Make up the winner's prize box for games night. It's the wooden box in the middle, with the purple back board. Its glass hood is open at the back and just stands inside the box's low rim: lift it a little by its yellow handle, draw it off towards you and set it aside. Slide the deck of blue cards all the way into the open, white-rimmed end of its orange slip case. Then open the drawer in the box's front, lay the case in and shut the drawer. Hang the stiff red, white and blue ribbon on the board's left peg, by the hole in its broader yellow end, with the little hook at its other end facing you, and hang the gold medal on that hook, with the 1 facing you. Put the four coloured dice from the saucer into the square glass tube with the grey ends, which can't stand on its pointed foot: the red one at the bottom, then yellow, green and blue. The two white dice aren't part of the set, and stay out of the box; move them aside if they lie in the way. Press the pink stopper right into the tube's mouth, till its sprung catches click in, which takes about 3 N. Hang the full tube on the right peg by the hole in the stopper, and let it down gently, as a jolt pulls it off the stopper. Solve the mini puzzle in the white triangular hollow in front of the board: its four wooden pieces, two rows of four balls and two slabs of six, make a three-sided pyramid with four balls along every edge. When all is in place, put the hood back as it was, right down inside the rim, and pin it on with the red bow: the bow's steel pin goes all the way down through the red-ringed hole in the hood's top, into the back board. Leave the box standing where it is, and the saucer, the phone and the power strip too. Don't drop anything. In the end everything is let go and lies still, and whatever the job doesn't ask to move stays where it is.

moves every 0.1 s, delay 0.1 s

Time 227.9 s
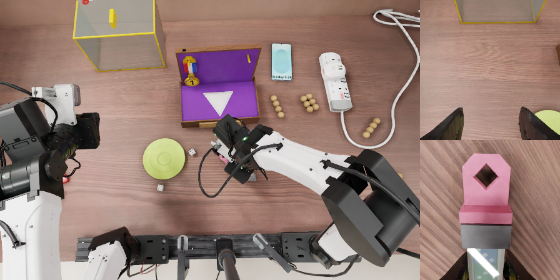C573 R525695289498600500561501579022 L432641311497571570600500504043

hold
hold
hold
R501501499499500500525
R501501499499500500525
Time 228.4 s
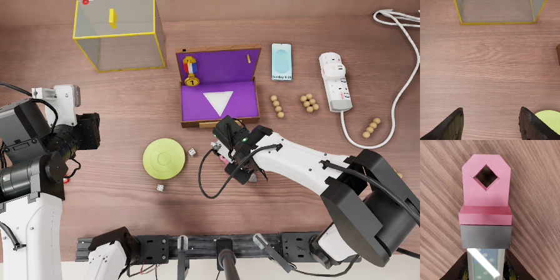C573 R525695289499600501561500579029 L432641311497571570600500504043

R501501499499500500516
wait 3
R494495505501500501500
R489492510501500502500
R487491511
R484491514502500503500
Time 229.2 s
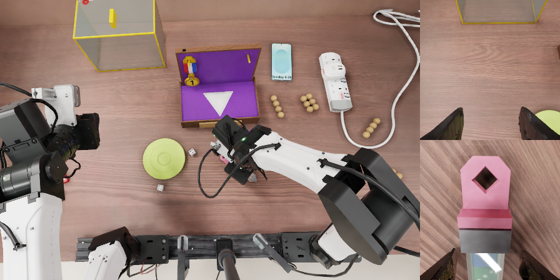C573 R524695291499600501561500579045 L432641311497571570600500504043

R485492512
R485493511
R486493510
R487493508
R488496506
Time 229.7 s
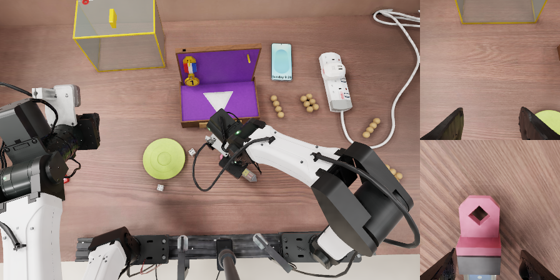C573 R521695294498600501561500579045 L432641311497571570600500504043

R488498506
R487499506500500501500
R488498506
R489495505
R491494504
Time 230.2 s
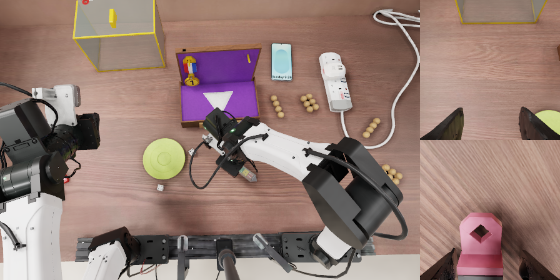C573 R519696295499600500561500579045 L432641311497571570600500504043

R491494504
R492494504
R492494504
R494495502
R497497501
hold
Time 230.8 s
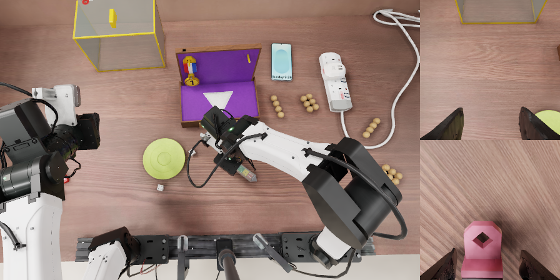C573 R517695296498600502561500579045 L432641311497571570600500504043

hold
hold
hold
R500500500500500500469
R500500500500500500469
R500500500500500500484
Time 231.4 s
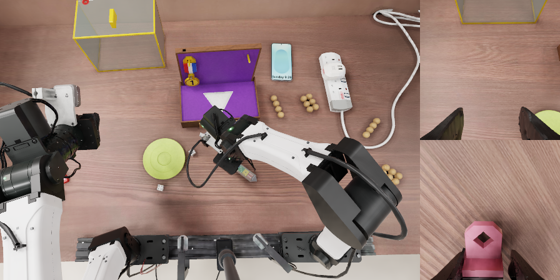C573 R517695296498600502561500579026 L432641311497571570600500504043

R500500500500500500489
R500500500500500500489
R500500500500500500489
R498489502502500502490
R496478504504499503490
R500464510507502505490
R502451517510505506490
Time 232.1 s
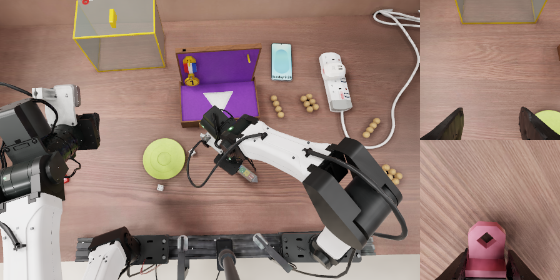C573 R518693295498600501561500579026 L432641311497571570600500504043

R508445526521510512490
R513447534531515516490
R521455535535519517490
R525464532534521515490
R526472532534523515490
